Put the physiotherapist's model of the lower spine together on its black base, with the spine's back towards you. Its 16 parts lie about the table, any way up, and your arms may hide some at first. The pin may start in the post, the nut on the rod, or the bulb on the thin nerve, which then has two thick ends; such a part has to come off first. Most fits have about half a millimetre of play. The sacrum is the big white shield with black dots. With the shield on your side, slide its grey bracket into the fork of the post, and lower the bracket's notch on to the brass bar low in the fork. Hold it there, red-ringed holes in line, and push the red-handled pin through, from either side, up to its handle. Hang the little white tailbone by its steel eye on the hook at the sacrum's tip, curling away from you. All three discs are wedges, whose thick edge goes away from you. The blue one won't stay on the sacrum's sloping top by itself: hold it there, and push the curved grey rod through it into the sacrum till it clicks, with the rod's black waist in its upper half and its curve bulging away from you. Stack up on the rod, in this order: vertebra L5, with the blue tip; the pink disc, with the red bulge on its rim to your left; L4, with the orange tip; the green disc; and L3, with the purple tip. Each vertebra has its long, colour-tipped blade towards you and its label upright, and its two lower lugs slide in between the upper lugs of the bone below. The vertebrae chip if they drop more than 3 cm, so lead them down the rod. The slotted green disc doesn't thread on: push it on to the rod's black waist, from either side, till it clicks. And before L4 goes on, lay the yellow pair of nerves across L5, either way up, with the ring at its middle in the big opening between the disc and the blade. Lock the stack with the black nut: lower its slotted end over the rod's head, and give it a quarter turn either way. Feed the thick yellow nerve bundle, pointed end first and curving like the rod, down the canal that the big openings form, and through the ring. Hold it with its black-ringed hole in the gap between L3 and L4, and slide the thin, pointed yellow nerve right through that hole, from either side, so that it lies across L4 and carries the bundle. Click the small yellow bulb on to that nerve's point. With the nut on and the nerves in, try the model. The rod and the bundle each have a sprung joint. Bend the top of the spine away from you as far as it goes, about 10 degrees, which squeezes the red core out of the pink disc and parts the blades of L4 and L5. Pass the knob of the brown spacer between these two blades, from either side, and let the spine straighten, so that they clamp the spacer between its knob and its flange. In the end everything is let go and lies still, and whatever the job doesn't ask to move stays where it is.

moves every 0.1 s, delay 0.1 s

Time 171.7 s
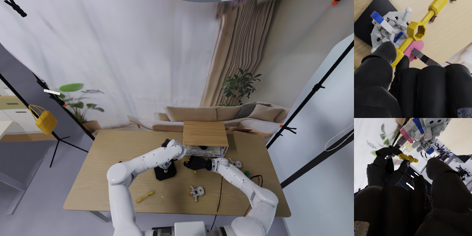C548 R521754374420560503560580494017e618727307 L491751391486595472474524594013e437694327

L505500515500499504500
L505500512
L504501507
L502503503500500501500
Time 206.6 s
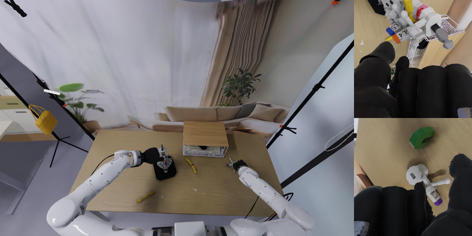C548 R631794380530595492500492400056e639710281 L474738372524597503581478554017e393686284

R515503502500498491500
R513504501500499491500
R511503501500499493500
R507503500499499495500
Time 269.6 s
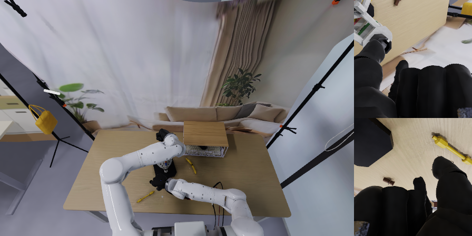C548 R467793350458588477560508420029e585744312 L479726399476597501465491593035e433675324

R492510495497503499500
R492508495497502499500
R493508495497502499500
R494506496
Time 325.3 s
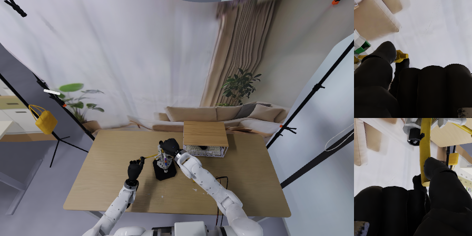C548 R484721385436574521525546415013e578747310 L446751380547522586492405529013e406738264

R500508505496500499500
R499507505496500499500
R499508504496500498500
R499507504496500498500
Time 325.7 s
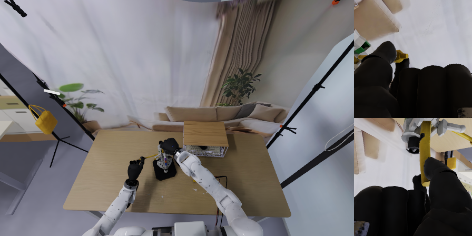C548 R483724387437576516526540412013e577746311 L446751380547522586492405529013e406738264

R499508504496500499500
R499508504496501499500
R500508504496501499500
R499507504496500499500
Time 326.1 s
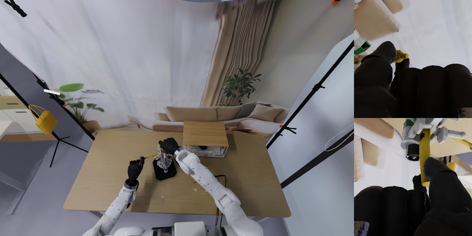C548 R483727388439578512526535410013e576746312 L446751380547522586492405529013e406738264

R500508504496500499500
R500508503496500499500
R499509503496500499500
R499508503497500499500
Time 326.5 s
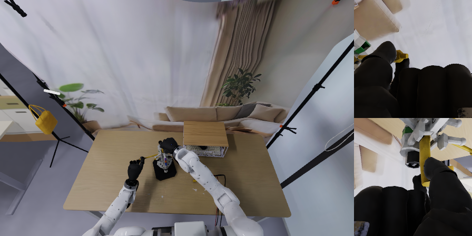C548 R482730390440580508527529408013e575745313 L446751380547522586492405529013e406738264

R500505502
R500504501498500499500
R499506502497500499500
R499506502497500499500
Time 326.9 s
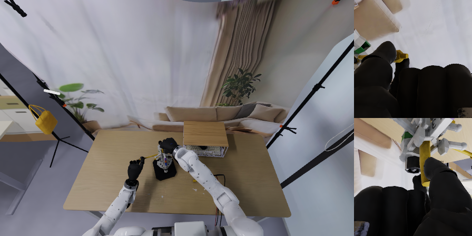C548 R482733390441581505527526407013e574745314 L446751380547522586492405529013e406738264

R500507502497500499500
R500504501
hold
hold
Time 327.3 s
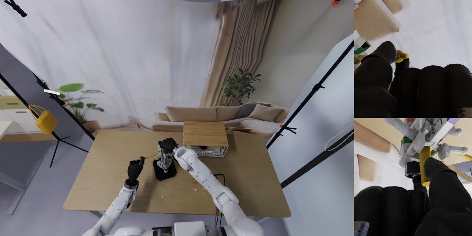C548 R482734391442581503528523407013e573744314 L446751380547522586492405529013e406738264

hold
L503500501
L506499502500500501500
L509500503
L511499504
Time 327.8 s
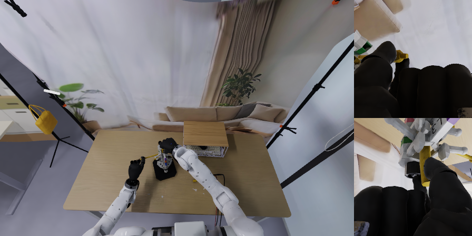C548 R482734391442581503528523407013e573744314 L448751381546522586493404529013e407739264

L512499503
L511498503
L509499503
L508499502
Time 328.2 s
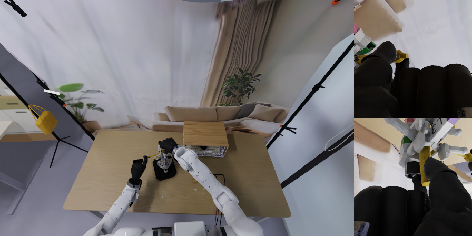C548 R482734391442581503528523407013e573744314 L452751382546522586493404529013e408740265

L507499502
L507499502
L507499502
L507499502
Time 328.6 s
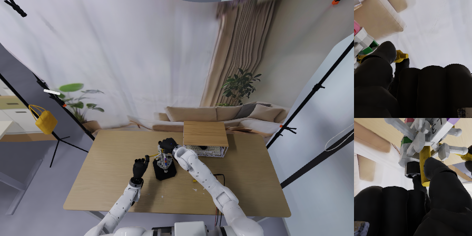C548 R482734391442581503528523407013e573744314 L455751383546522586493405529013e409741266

L508499502
L509499502
L510500503
L510499503
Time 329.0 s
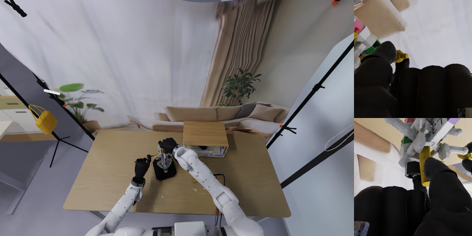C548 R482734391442581503527523407013e573744314 L458751384546522586493404529013e410742268

L509499503
L509500503
L506500502
L504500501
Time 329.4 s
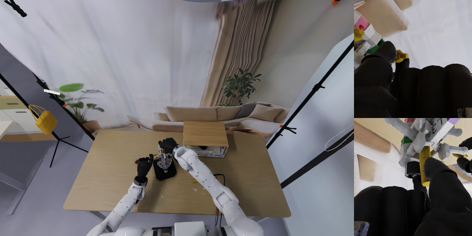C548 R482734391442581503527523407013e573744314 L461751385547522586492404529013e412743269

L505500502
L506500502
L506500502
L506500502
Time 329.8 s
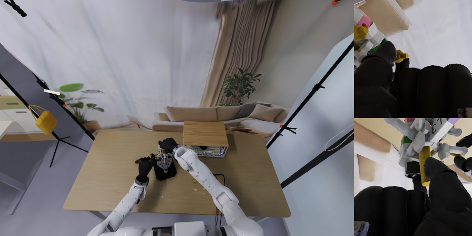C548 R482734391442581503528523407013e573744314 L463751385547522586493404529013e413744270

L505500502
L502500501
hold
hold
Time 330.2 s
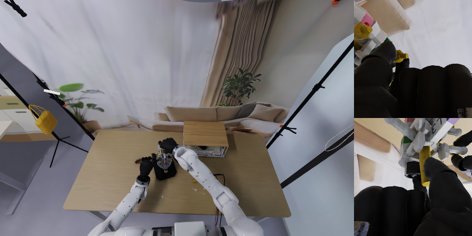C548 R482734391442581503528523407013e573744314 L465751386546522586493404529013e413745270

hold
R500502500 L500503500
R500505500 L500505500
R500504500 L500504500500500500514
R501503500 L500502500
R501502501 L500501500500500501495
L500501500500500500490
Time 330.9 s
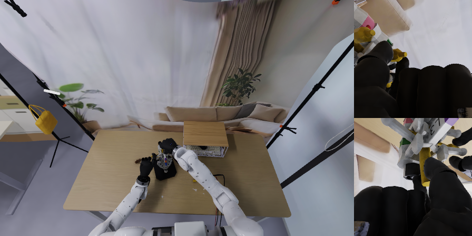C548 R482735391442581503528523407013e573745314 L465752386546522586493404528018e414745270

hold
hold
hold
hold
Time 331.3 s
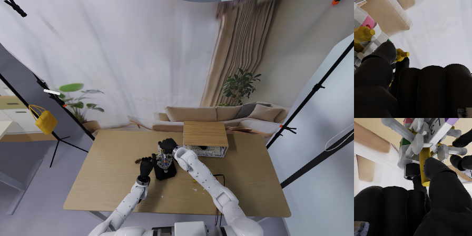C548 R482735391442581503528523407013e573745314 L465752386546522586493404528014e414745270

R504501501500500500512 L497502500500500500510
R506500501500500500512 L495502500500500500510
R511498502500501500505 L492500494500500500505
R515495503 L491497488
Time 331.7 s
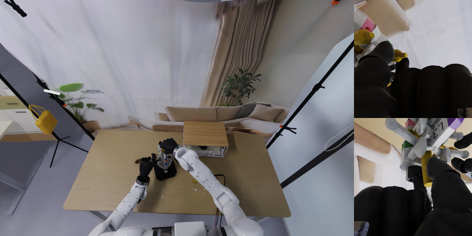C548 R484736391442581503528523407018e575745313 L463752385546522586492404528019e413744269

R518495504 L491495484
R517495504 L493495485
R514496503 L494496487
R510497502 L496496491
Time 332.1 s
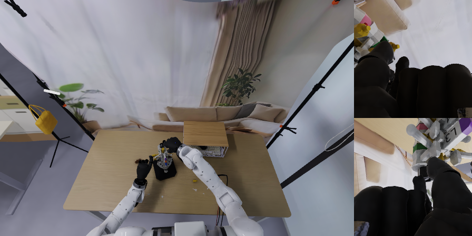C548 R490734393442581503528523407018e578745313 L460751380546522586492404529019e410742265

R508497501 L497497492
R508497501 L497497493
R508497502 L496497493
R508497502 L496496493
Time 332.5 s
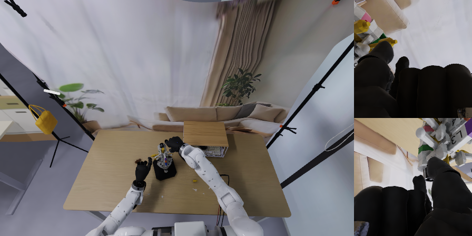C548 R493734394442581503527523407018e580744313 L458750377546522586492404529019e408740263

R508497501 L497496492
R506498501 L498497494
R503499500 L499498497
R501499500
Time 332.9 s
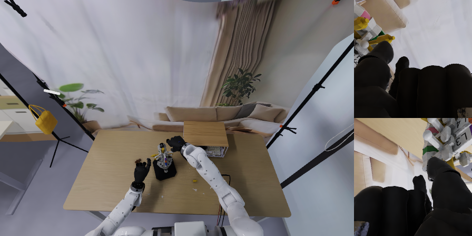C548 R495733394442582503527523407018e581744313 L457750375546522586493404529019e407739262

R501498500 L501498499
R501498500 L501498499
hold
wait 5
R510509494498501499512
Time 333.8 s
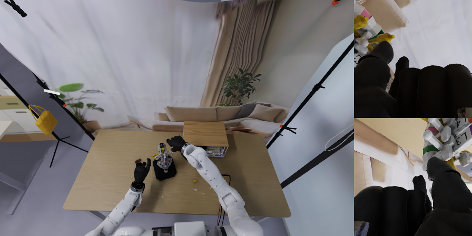C548 R495733394442581503527523407018e583745312 L458749375546522586492404528019e407739262

R521518489497503499512
R526524487497504499506
R525525486497504499500
R524524486497503499500
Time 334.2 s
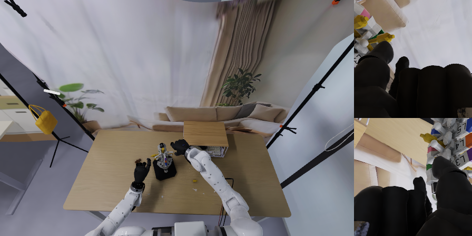C548 R504741389444583502524519405028e588748306 L458749375546522586492404528019e407739262

R523524487497503499500
R523525487497504499500
R522526487497504499500
R522527488497503499500
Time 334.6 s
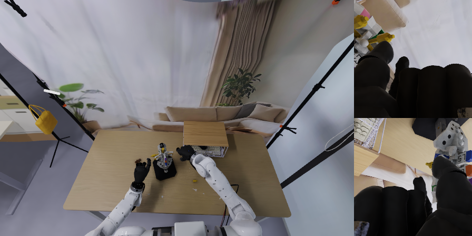C548 R514751385445584502519515403028e595751297 L458749375546522586492404528019e407739262

R522528488497503499500
R521528488497503499500
R520529488497503499500
R521529488497503499500
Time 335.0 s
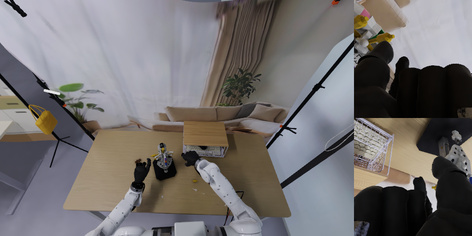C548 R522762381447584501516511402028e602752288 L458749375546522586493404528019e407739262

R521530488497503499500
R520530489498503499500
R519531489497503498500
R519531488497503498500
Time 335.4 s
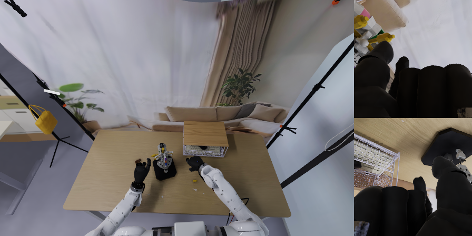C548 R531773376448585500512507401028e607752280 L458749375546522586493404528019e407739262

R519531489497503499500
R520533489497503499500
R519533490497503499500
R518532490497503499500
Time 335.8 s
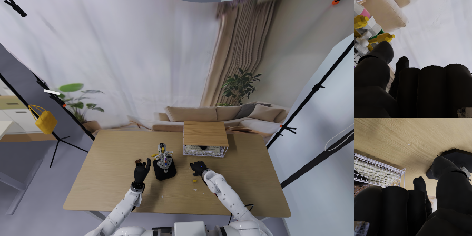C548 R538785373449586499508504400028e610752273 L458749375546522586493404528019e407739262

R516529492498502499500
R513524493498502499500
R511520494
R508514496
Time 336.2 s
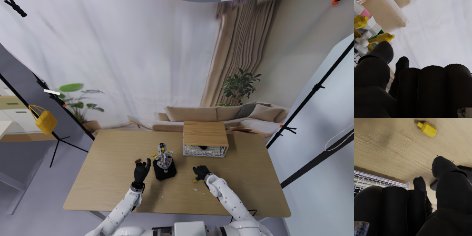C548 R543794370450586499506502400028e612751268 L458749375546522586493404528019e407739262

R507512497499501499500
R506510497
R505509497
R505509498
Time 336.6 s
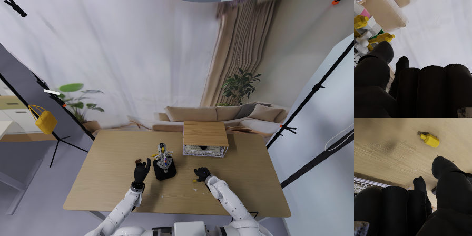C548 R545798369450587499505501400028e612751267 L458749375546522586493404528019e407739262

R505508498499501499500
R505508498
R504508498
R503506499
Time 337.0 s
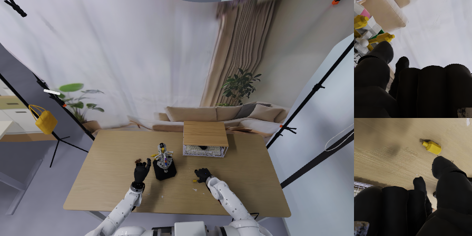C548 R546800368451587498504501400028e613751266 L458749375546522586493404528019e407739262

R502503499
hold
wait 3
R499515500
R498529501
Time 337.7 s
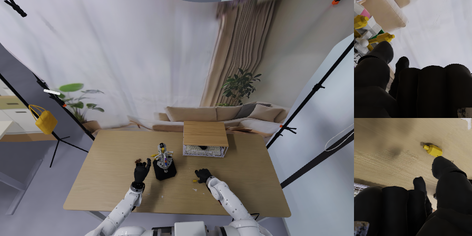C548 R547802369451587499504502400028e612751266 L458749375546522586493404528019e407739262

R493534498
R490529499
R490519499
R492512499
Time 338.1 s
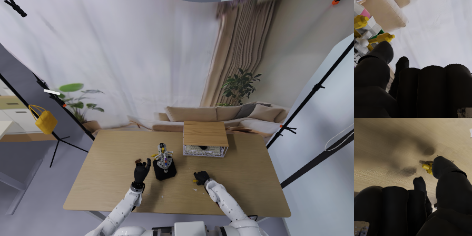C548 R545814368451587498504501400028e608753266 L458749375546522586493404528019e407739262

R493505500499500501493
R493502500499500501493
R493500500500500500488
R493501500500500500491
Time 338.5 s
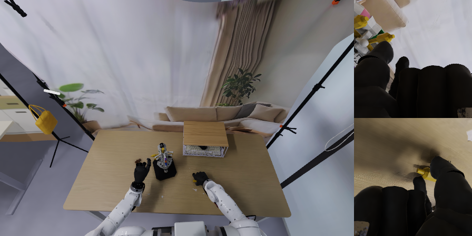C548 R543815369451587498504500400018e607754267 L458749375546522586493404528019e407739262

R495501500500500500490
R497501500500500500493
R498501500
R498501499
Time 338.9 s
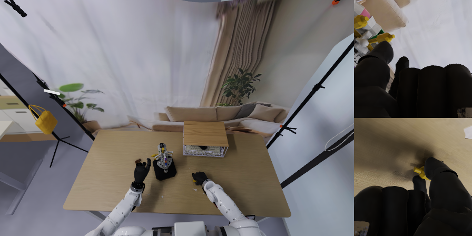C548 R542815369451587499504501400013e606754267 L458749375546522586493404528019e407739262

R498501499
R498501499
R498501499
R498489499
R498477499
R500470501
R501470502
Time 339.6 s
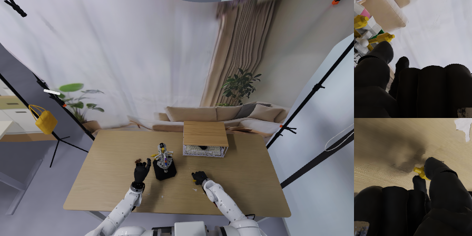C548 R541808368451587498504500400013e608754267 L458749375546522586493404528019e407739262

R501482502
R500492502
R501499501
R501498501
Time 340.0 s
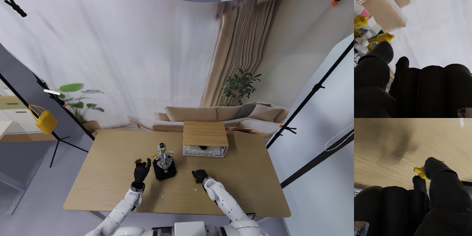C548 R541804368451587498504500400013e609753267 L458749375546522586493404528019e407739262

R501498501
R501498501
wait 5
R495490506504499501490 L495497508500502496506
R490481512509497501490 L489494517500505491506
R485474516512496502490 L484491524500506489500
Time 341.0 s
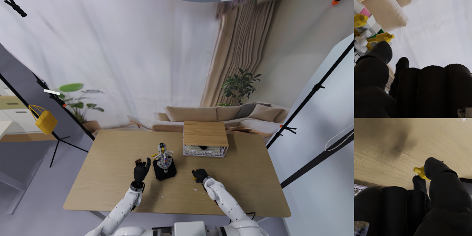C548 R540800371450587503505506400013e609753268 L456748378552519584487405529024e408740264

R482473516512496502490 L484490525500506488500
R484476514511496502504 L486491522501504490500
R484476514511496502500 L486492521500505490500
R483475515512496502500 L485492522499506489500
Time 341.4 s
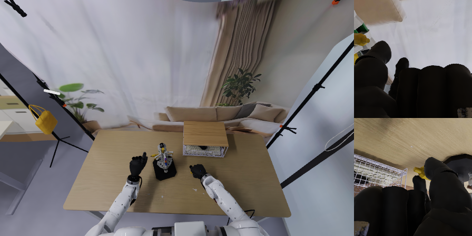C548 R535790377447584515510523403013e608754270 L450745386561509578475408531024e411743270

R484477514511496502500 L485492521500505490500e514508515
R485478514510496502500 L485493520499505489500e515509515
R484475516511495502500 L483495521498505488500
R485477515511496502500 L484495519498504490500
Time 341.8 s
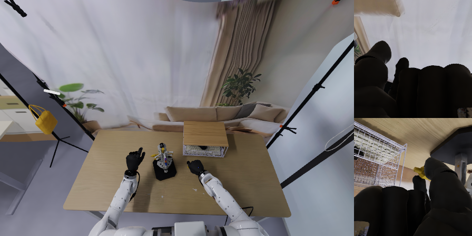C548 R528779383443578525515539409013e606754274 L444743393569500572463414535024e415745276

R485477515511496501500 L485496517497505490500
R483476515512496501500 L484498517496506489500
R485477515511496502500 L485499515496505491500
R485479514510496502500 L484501512495505491500
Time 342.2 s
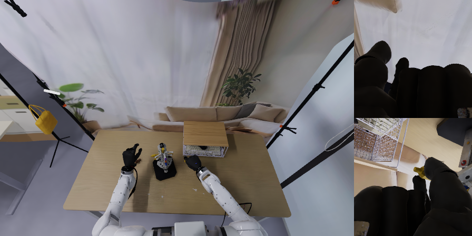C548 R522769389439572534518554418013e603755279 L438741399574492567454422542024e417745281

R484476516512496502500 L483503510493506491500
R484477515511496502500 L485504509493505492500
R485478515510496501500 L485505506492505493500e499500499
R484476516511496501500 L484507505490506493500
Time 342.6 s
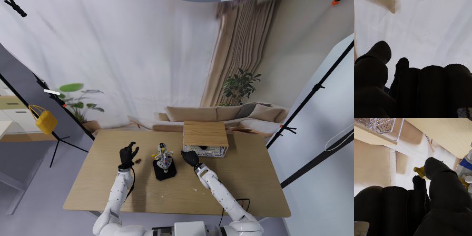C548 R517759396436564542520567429013e599755285 L432743402579489561449433554024e417744283

R485477515511496502500 L484507503491504493500
R483480513510496502500 L485510501490505493500
R480481512509497501500 L486513500487508492500
R479488505505498501500 L487514499485508493500
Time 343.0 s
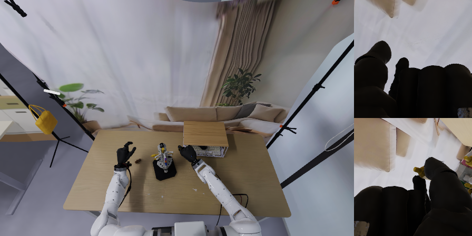C548 R510749401432555548521578441013e595755290 L425747403582487556446449568024e415742281

R480496498 L488514498485508493500
R487502496 L492515495485508493500
R494502498 L494516494484508494500
L498516492484508495500
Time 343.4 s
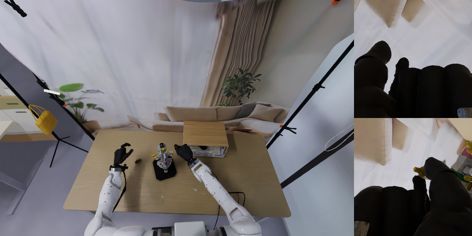C548 R506748401431554548521579442013e592755292 L421753402587489549450473582024e409739277

L499515492484507495500
L502515491483507495500
L504515490483508495500
L506514488483507496500
